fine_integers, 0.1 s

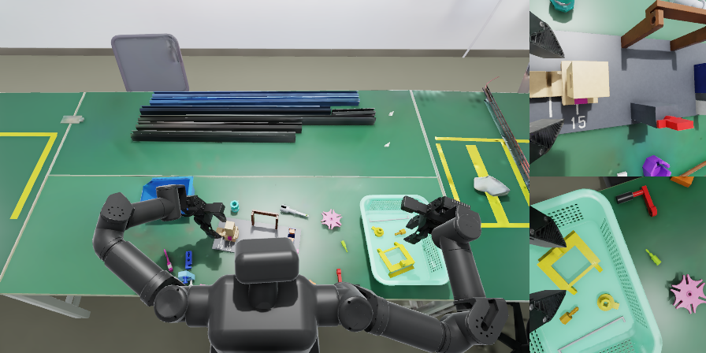R 318 -546 251, 6 16 -98, 94 -35 0, 51. L 395 191 81, -10 -46 -88, -98 20 0, 71. Camera -161 -12 1384, 54 1 -84, 1 -100 -1
31830,-54594,25055,-24876,-17345,-2163,5086,39470,19116,8058,17247,-21142,4318,7115

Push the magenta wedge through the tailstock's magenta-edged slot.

31829,-54604,25057,-24877,-17354,-2159,5008,36952,23733,9951,16223,-23305,3743,3166
